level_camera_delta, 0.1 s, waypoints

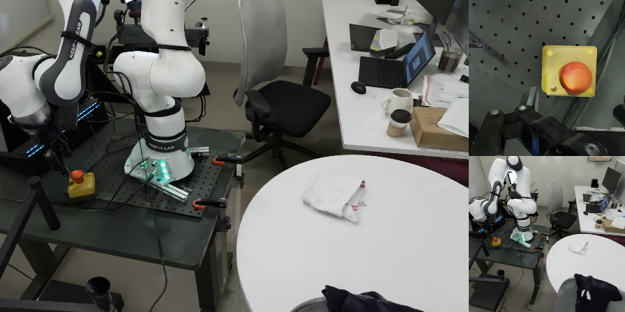R -492 751 850, 20 98 3, 25 -2 -97, 84. Camera 984, -1 64 77, 100 1 0

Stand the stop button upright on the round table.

R507542506502498500500
